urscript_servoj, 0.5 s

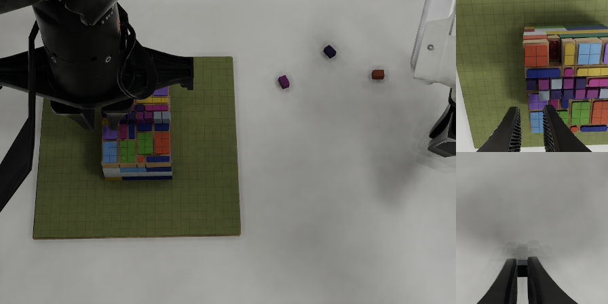R joints 4 100 -42 26 30 -89, 275 -232 36, 8 25 -97, 95 -32 0, 7. L joints -37 111 -73 1 56 -38, 288 89 76, -2 0 -100, 0 -100 0, 14. Camera -22 14 680, 41 -6 -91, -4 -100 4
servoj([0.0668, 1.7492, -0.7252, 0.4517, 0.5241, -1.5532]) # right
rq_move(238) # right
servoj([-0.6447, 1.9372, -1.2743, 0.0217, 0.9754, -0.6572]) # left
rq_move(218) # left

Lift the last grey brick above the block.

servoj([0.0697, 1.7068, -0.7562, 0.4024, 0.5930, -1.4983]) # right
rq_move(252) # right
servoj([-0.6356, 1.9414, -1.2607, 0.0214, 0.9650, -0.6489]) # left
rq_move(220) # left
